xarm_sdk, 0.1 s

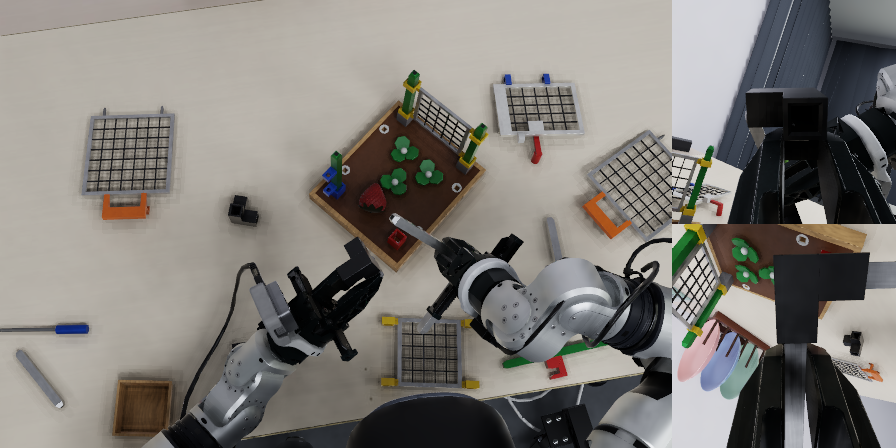R 279 -76 152, 63 25 -74, -68 63 -37, 10. L 246 14 210, 45 -74 51, -89 -32 32, 17. Camera 81 62 938, 29 -2 -96, -8 -100 0
right.set_servo_cartesian([279.0, -76.0, 151.5, -153.5, 34.6, -116.8])
right.set_gripper_position(99)
left.set_servo_cartesian([246.5, 14.3, 209.8, 32.2, -53.3, 83.3])
left.set_gripper_position(170)

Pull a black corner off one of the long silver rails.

right.set_servo_cartesian([279.0, -76.2, 151.3, -153.5, 34.6, -116.8])
right.set_gripper_position(0)
left.set_servo_cartesian([217.0, 19.5, 183.2, 11.0, -67.7, 90.4])
left.set_gripper_position(0)
